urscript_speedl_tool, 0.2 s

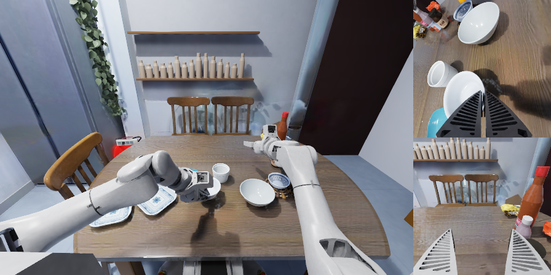R 265 437 759, 1 42 91, 100 1 -2, 119. L 1 538 497, 41 80 43, 1 47 -88, 5. Base. Camera 592, 0 47 88, 100 0 0

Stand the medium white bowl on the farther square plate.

speedl(in_tool([0.000, 0.000, 0.000, 0.00, 0.00, 0.00]), a=5) # right
rq_move(2) # right
speedl(in_tool([0.048, -0.051, -0.099, -0.03, 0.00, 0.00]), a=5) # left
rq_move(255) # left
set_base([0.000, 0.000, 0.00])
